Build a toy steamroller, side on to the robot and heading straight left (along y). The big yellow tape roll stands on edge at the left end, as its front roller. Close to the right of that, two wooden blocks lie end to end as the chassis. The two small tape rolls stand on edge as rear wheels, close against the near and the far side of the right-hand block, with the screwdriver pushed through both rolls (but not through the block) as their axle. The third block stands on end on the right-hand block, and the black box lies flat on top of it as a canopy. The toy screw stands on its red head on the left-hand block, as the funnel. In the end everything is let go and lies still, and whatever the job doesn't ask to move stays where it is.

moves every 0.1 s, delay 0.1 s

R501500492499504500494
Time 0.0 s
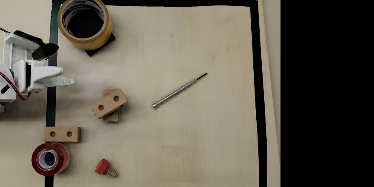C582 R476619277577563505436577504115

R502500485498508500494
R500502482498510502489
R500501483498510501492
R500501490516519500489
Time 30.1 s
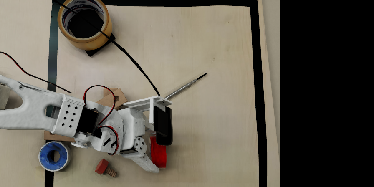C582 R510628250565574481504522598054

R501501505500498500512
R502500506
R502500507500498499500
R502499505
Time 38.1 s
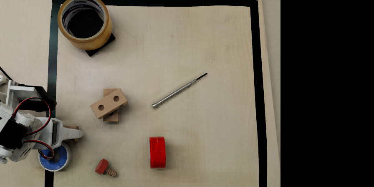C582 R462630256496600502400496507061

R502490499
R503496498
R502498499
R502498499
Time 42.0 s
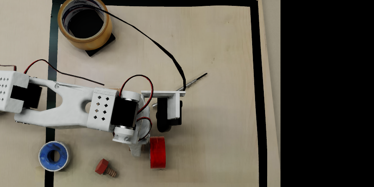C582 R501629258507600498503502600061

R501508504
R501509503
R502510503500499501490
R501507502
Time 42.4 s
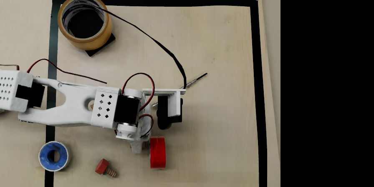C582 R501632260505600499502501600061

R501502502
R500502501
hold
R500502501
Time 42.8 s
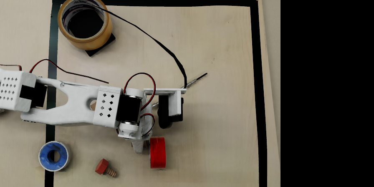C582 R501633260505600499502501600061

R499502501
hold
R501500500500501500514
R501500501500500499514
R501500503500499499512
R499501504
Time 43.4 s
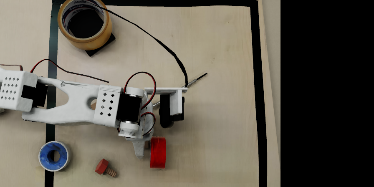C582 R502632260507600498502501600072

R500501503
hold
hold
hold
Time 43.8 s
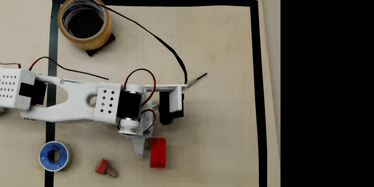C582 R502633261506600499501501600074

R499490502500499499500
R498480504
R495469500499500495500
R493462495499503492500
R486460492499506492500
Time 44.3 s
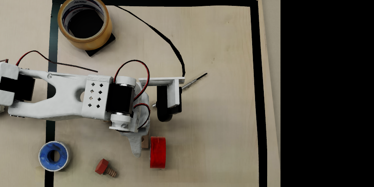C582 R501622262513599498500502600074

R479464491499507494500
R476475488500509494500
R476486488500510495500
R479497490500509495496
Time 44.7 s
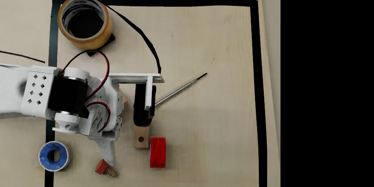C582 R493609260523597495509503600074

R481502491499508494500
R481507491499509494500
R481510491499509494500
R479513490499510494500
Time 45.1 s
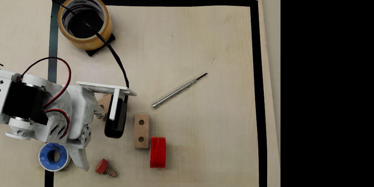C582 R486610257532594491520503598071

R479514490499510493500
R478517490498511493500
R478519491498512492500
R479519492498512493500
